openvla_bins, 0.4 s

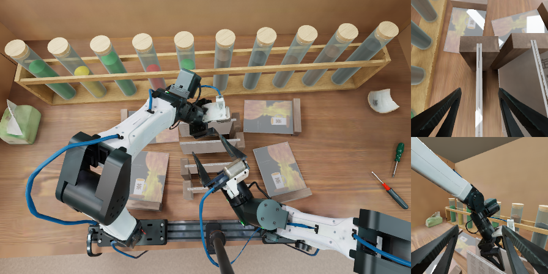R 9 27 535, -53 -85 4, 84 -52 16, 73. L 29 -40 731, 61 21 76, 6 95 -31, 61. Camera 786, 0 -31 -95

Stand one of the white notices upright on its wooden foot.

127 129 128 128 128 128 198 128 128 128 129 129 127 0
